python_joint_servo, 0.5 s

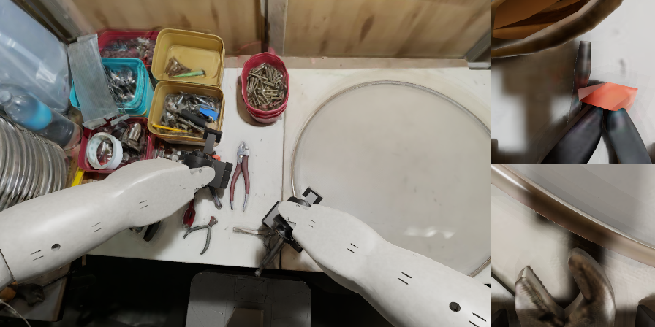R joints -24 -32 79 77 -128 2 -56, 354 -105 13, -1 -1 -100, -59 -81 1, 70. L joints 29 26 -77 -66 85 31 -44, 494 122 22, 26 11 -96, -17 -97 -16, 89. Torso joints -30. Base. Camera 297 -54 777, 28 9 -96, 8 -99 -7
right.servo_j([-0.419, -0.557, 1.376, 1.339, -2.235, 0.036, -0.979])
right.gripper.move(0.070)
left.servo_j([0.513, 0.457, -1.346, -1.144, 1.475, 0.542, -0.763])
left.gripper.move(0.089)
torso.move(-0.030)
base.move(0.000, 0.000, 0.000)

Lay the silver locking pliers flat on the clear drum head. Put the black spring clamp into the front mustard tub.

right.servo_j([-0.397, -0.544, 1.340, 1.323, -2.211, 0.022, -0.966])
right.gripper.move(0.002)
left.servo_j([0.512, 0.448, -1.347, -1.136, 1.474, 0.535, -0.761])
left.gripper.move(0.035)
